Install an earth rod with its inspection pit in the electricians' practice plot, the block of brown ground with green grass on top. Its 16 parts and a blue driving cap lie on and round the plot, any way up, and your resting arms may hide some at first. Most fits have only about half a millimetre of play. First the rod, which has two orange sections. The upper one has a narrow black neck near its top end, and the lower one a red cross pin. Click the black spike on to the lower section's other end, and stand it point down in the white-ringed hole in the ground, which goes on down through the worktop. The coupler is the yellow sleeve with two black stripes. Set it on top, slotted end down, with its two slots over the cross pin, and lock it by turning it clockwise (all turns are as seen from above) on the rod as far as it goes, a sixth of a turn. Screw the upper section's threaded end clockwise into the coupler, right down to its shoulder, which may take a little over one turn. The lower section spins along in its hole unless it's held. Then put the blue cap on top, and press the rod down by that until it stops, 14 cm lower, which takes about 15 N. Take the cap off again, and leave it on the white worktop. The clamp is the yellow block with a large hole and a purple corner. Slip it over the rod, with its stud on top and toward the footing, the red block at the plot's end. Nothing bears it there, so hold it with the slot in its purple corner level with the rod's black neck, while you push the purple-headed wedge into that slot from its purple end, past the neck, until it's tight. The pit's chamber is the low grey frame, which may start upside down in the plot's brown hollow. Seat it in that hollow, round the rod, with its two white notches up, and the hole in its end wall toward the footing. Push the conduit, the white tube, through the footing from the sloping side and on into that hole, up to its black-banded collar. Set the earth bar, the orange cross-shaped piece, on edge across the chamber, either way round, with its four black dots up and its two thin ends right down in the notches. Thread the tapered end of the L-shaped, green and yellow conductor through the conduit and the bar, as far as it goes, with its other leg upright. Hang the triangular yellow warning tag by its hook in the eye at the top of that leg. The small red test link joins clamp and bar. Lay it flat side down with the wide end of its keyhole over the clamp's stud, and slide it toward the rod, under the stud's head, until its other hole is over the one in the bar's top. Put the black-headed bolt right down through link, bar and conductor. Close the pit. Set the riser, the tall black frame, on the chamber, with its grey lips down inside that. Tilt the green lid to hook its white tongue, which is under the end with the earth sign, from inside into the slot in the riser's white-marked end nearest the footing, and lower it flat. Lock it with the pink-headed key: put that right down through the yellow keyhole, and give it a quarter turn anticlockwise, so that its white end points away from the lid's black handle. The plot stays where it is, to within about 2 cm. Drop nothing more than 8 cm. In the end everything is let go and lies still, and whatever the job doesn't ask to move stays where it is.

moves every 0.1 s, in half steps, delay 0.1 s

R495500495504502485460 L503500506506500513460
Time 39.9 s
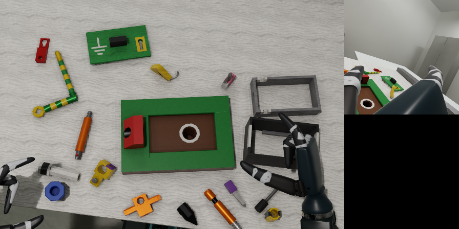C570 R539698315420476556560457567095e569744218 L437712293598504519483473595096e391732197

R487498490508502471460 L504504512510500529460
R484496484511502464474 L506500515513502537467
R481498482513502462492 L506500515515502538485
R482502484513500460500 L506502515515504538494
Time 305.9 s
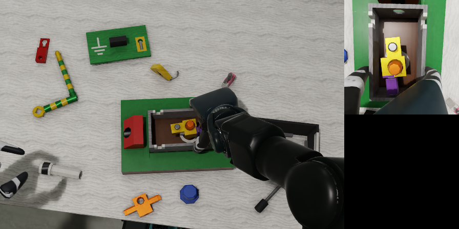C570 R507735332475597497491500600082e548643278 L433697300593531520470531590040e362642230

R503510496502500500490
R505510491
R503508494
R503506496
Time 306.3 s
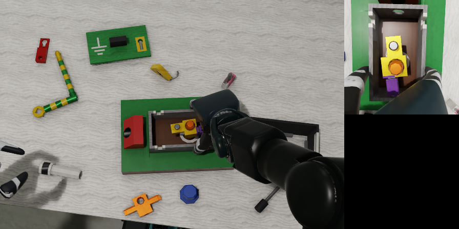C570 R508736332473596500491498600082e548643278 L433697300593531520470531590040e362642230

R502504498
R502504498
R501504496
R501506496
R502506498
R502504498
R501504496
R500502498500500500517
R500500500500500500517
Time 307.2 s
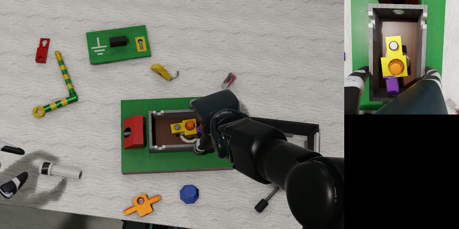C570 R508736332473596500491498600082e548643278 L433697300593531520470531590040e362642230

R500500500500500500513
R502500500500500500505
hold
hold
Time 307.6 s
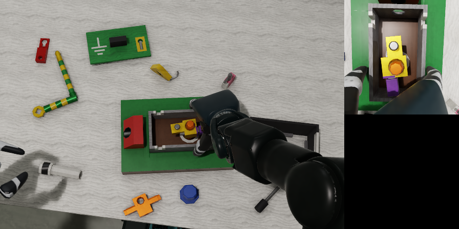C570 R508736331473596500491498600089e548643278 L433697300593531520470531590040e362642230

R502488500 L498504502504506503512
R504476499 L497510504507512509512
R510460497 L491520509508518513508
R514446496 L489526512510524517500
R528436486499500504500 L488530514511524519500
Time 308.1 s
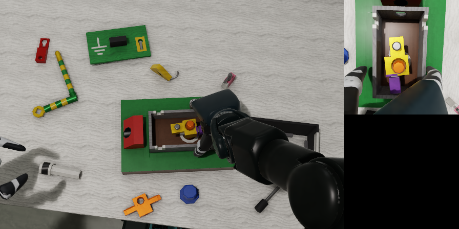C570 R508733331474597499490498599089e549640277 L433699301592536513478524595048e363642230

R535430477497498506500 L487534512509522519500
R532450484 L491524507504514514500
R536454483501502506500 L493522505502512512500
R544454468497500508500 L495522507504516514500
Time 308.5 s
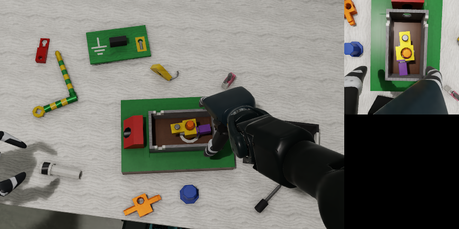C570 R513723327470595498490499599089e555632273 L431703303589546503488516598048e363642234

R546454464497500510500 L495522507506516513500
R555448470499504510500 L495524507506516513500
R556450464500502512500 L495528507504518514500
R556450464500502512500e592480449 L493528507504516514500e502512516
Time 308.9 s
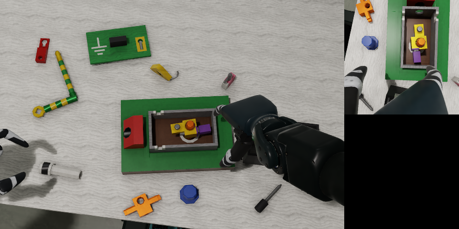C570 R520716320465593495489501599089e565626267 L430707304584553496498511599048e364642237

R559452462500504512500e599488442 L493530507506516515500e500514516
R561456459500508514500 L491532505506516515500
R563460459500508514500 L493534505504516514500
R563462457502508516500 L493534509504516514500
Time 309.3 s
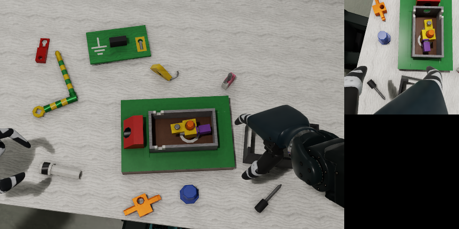C570 R530708313457590496490500600089e581623257 L428712305578562489509507599048e365644241

R561460455502508518500 L493538509506518513500
R561464455502508516500e592516419 L493540509506516513500
R561464457504510518500e595526412 L493546511508514513500
R564470453505512520500 L493552511510514513500e503532526
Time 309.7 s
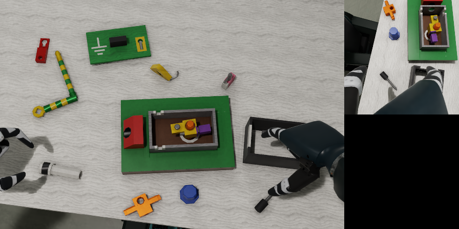C570 R540701305449586499493497600089e595623244 L427719307570570484520503598048e367646247

R568478450502512518500 L491556509508512511500e503538524
R564478451503514520500 L491558507505506505500
R559476456507514521500e571550398 L493556505504502501500
R551480459507512519500e564554403 L496550503502502502500
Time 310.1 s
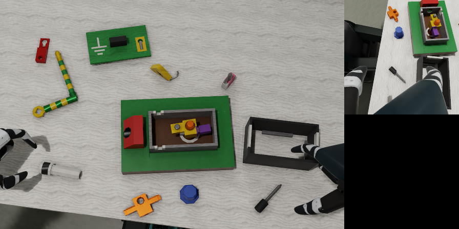C570 R551697296440580505501494600089e608628228 L425729310564575484526498596048e368652251

R544490468504512516500 L498538500
R538502471502512512500 L502528500
R531502474501510510500 L504522499
R523500477501506510500 L504520497e498520500
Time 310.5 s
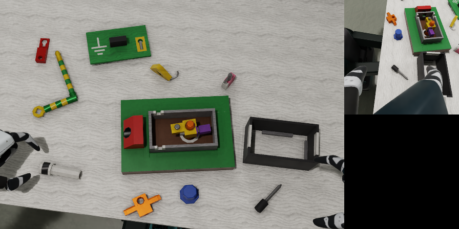C570 R559694291434574513509491599089e616635215 L425735310564575484527498596048e369656255

R520500481501506508500 L502516498e496518497
R516500484501504506500 L500516498
R514502484501504506500 L498516498
R512502484501502506500e512522470 L500512500
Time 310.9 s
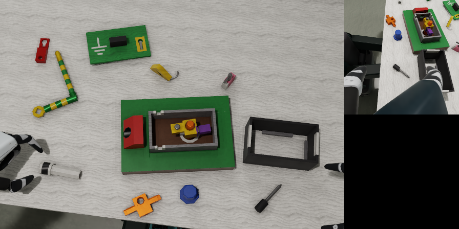C570 R562694289431570516513490599089e619638209 L426738310564575484527498596048e369659255

R514502484501502506500 L502510502
R514506484499504504500 L502508502
R508508487 L500506502
R503504492 L500504502
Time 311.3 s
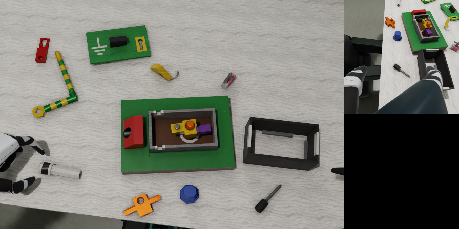C570 R564694287429568519515489598089e620641205 L426740309564575483527498596048e369660256

R501502494 L501500504
R501502496
R501502496
R501502496
hold
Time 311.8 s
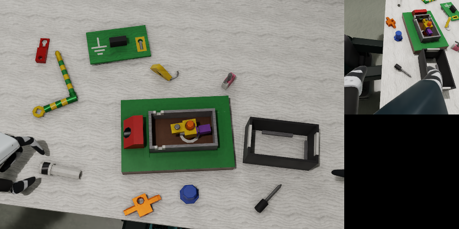C570 R564694287429568518515490598090e620641205 L426740309564575483527498596048e369660256

hold
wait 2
L502510500502494500500
L506520499500490500500
L509524491496492499500
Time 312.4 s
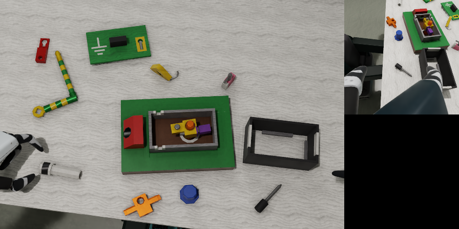C570 R565694286429568518515490598090e620641204 L425741311563576487524496597048e369661256

L511520490496496499500
L507516493
L507516493
L507516493
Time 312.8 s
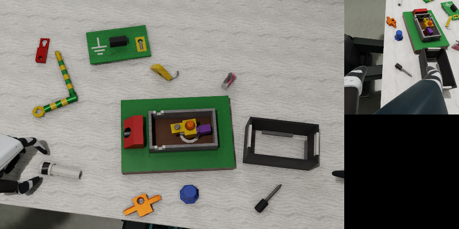C570 R565694286429568518515490598090e620641204 L427744310564576488522497597048e370663257

L505514493
L503512496
L503508496
L501506496e495510495
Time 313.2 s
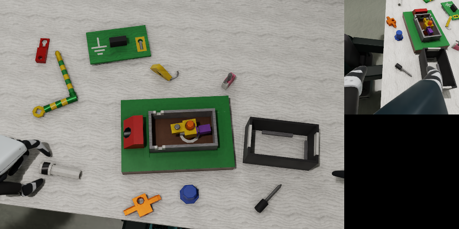C570 R565694286429568518515490598090e620641204 L428746310564576488522497597048e370664258

Le495508493
L497504496
L497504494
L499504496
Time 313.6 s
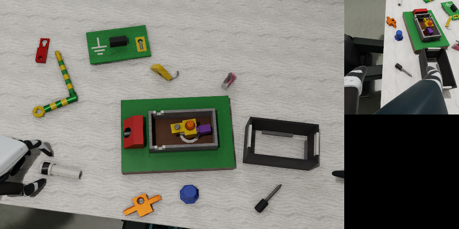C570 R565694286429568518515490598090e620641204 L429746310565575488522497597048e370666258

hold
hold
hold
L500500498500500498460
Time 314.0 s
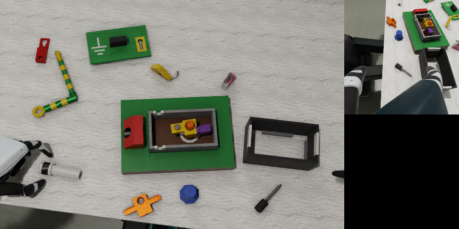C570 R565694286429568518515490598090e620641204 L429746309565575487522497597049e370666258

L500500500500500498460
L500498500500500500471
L500498502500500500481
L500498502500500500481
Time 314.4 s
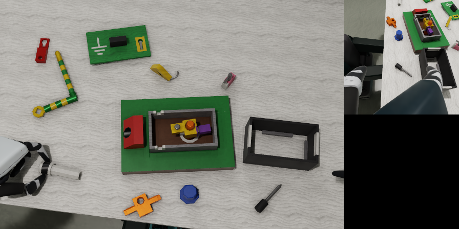C570 R565694286429568518515490598090e620641204 L429747309565575487522498597025e370666257

L500500500500500500481
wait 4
L500480500
L500462500
L509448507498496500490
L516442516494494499490
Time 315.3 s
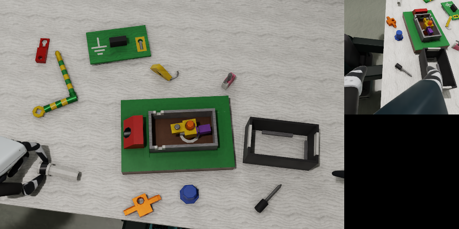C570 R565694286429568518515490598090e620641204 L428744308564575486522500598025e369663256

L534446528484492500490
L543450537476490503490
L554454541472492504490
L560456540470494502490e532482542
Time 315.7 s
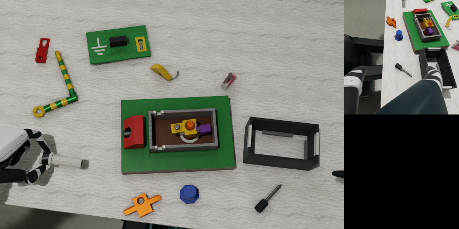C570 R565694286429568518515490598090e620641204 L432736312564574479513516598025e371657258

L556466541468494502490e536488546
L548472540470492502490
L543482537468492502490
L541484535468490502490
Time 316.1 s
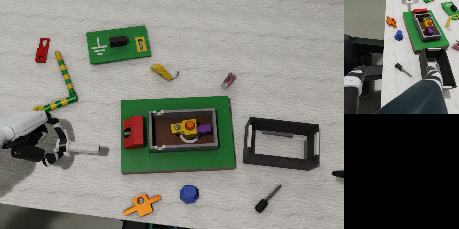C570 R565694286429568518515490598090e620641204 L442732317565567464507541591025e378654266

L537488535470488502490
L537492531470488500490
L532500528471488498490
L529508522473488498490
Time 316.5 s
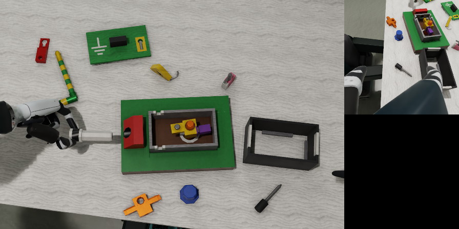C570 R565694286429568518515490598090e620641204 L448730321568558455500562579025e387653275

L522516515484492500490e538500529
L517520508e529496520
L510518503
L509514505
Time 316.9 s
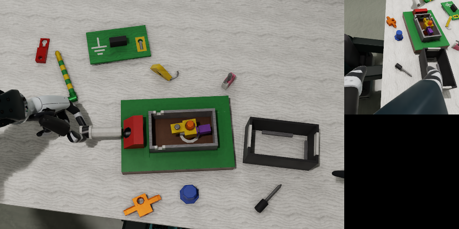C570 R565694286429568518515490598090e620641204 L452733323570553452497570572025e393654280

L509514505
L509514505
L508516503e515498510
L506512501e515494508
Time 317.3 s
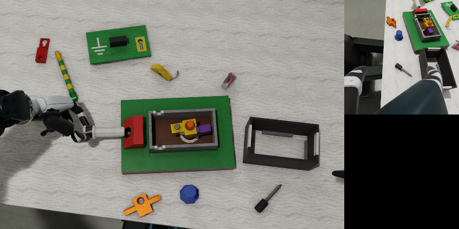C570 R565694286429568518515490598090e620641204 L453735324570553452497569572025e394655281

L502508500
L503498506
L505498505
L503498504
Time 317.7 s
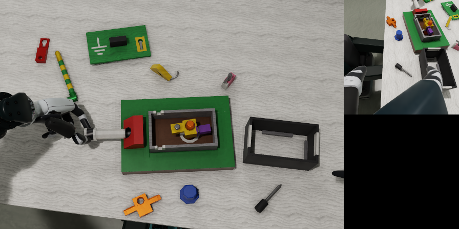C570 R565694286429568518515490598090e620641204 L453737323570553452497570572025e396655282

hold
hold
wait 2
L504504501502498498490
L510508501
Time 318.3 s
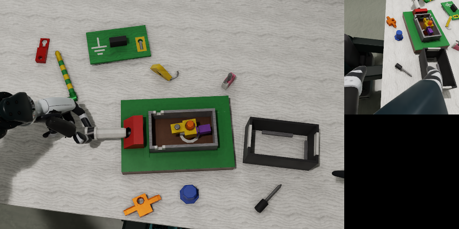C570 R565694286429568518515490598090e620641204 L454736324570553453497569572025e396655282

L512512498499498496490
L509512495
L500500500500500500490
L500500500
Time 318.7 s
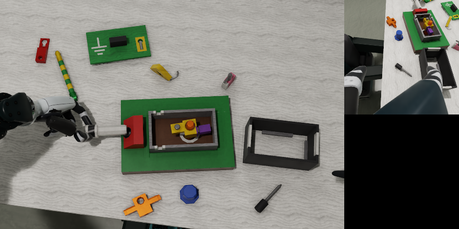C570 R565694286429568518515490598090e620641204 L454737325572552455496568573025e396655282

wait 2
L501508494
L501514492
L501516490
L501514492
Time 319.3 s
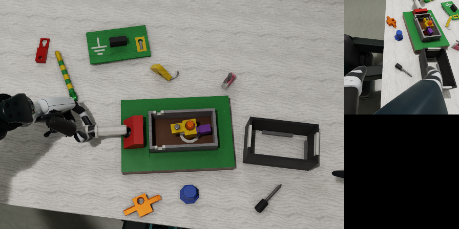C570 R565694286429568518515490598090e620641204 L454737325572553455496568573025e396655282

L501512492
L501510494e509498505
L501510494e509498505
L501508496
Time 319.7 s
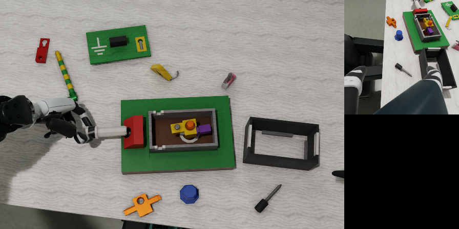C570 R565694286429568518515490598090e620641204 L454737324572553455497568574025e396655282

L501506496
L504506497
L504506497
L502504498
L506500497
L512496498
L512496498
L514498498
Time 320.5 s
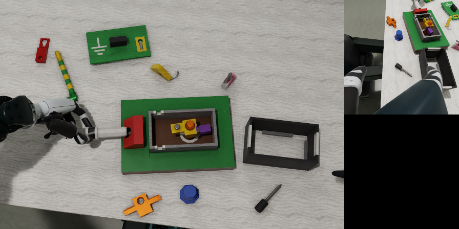C570 R565694286429568518515490598090e620641204 L454738324572553455496568573025e396654282

L518498500
L520500499
L522500499e520492511
L500500500500500500490
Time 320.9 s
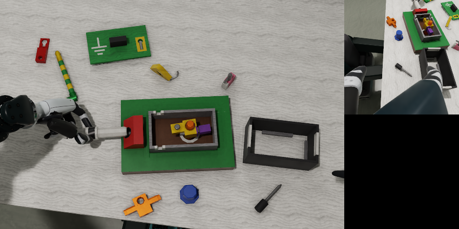C570 R565694286429568518515490598090e620641204 L454738324572553455495568573025e397654283

L500500500500500500490
hold
hold
hold
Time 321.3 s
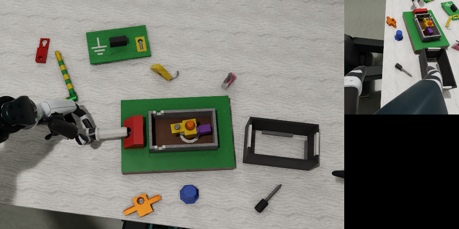C570 R565694286429568518515490598090e620641204 L454738324572553455494569572025e398653283

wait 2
L504498501500502502490
L510498501499502506490
L512498500499502506490
L512496500
L508498501
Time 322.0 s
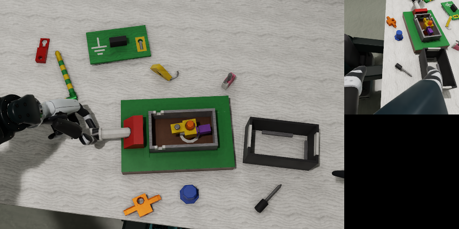C570 R565694286429568518515490598090e620641204 L456738324570555454494569572025e400652284

L508498501
L512498502e519488508
L516498502e521488509
L514496502
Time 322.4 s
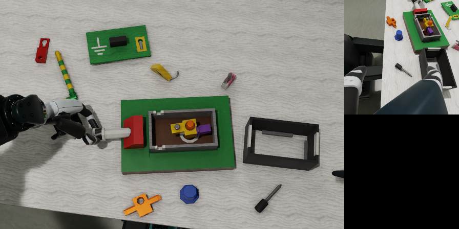C570 R565694286429568518515490598090e620641204 L458738324570554454493569572025e402652285

L512498502
L514498502
L514498502
L514496502
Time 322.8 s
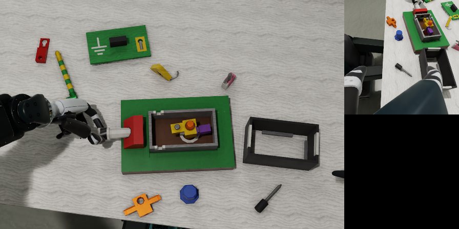C570 R565694286429568518515490598090e620641204 L461738324570555454493569572025e404651286

L514496502
L512498502
L514498502e519488508
L516498502e523486507
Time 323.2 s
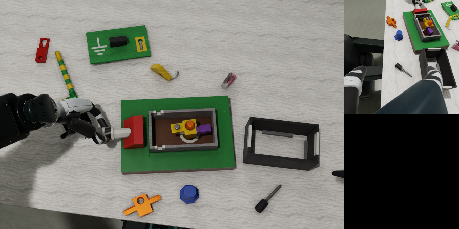C570 R565694286429568518515490598090e620641204 L463738324570555454493569572025e406651287

L500500500
L500500500500500500490
hold
hold
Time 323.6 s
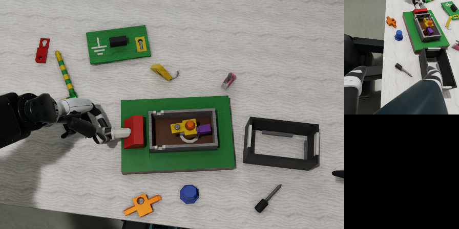C570 R565694286429568518515490598090e620641204 L463738324570555454493569572025e408649287

hold
hold
L502502498
L506502499
L510500501
L514500500
L500500500
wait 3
L506498499
L508496501502502498490
L512496502
L514496502
L518496502
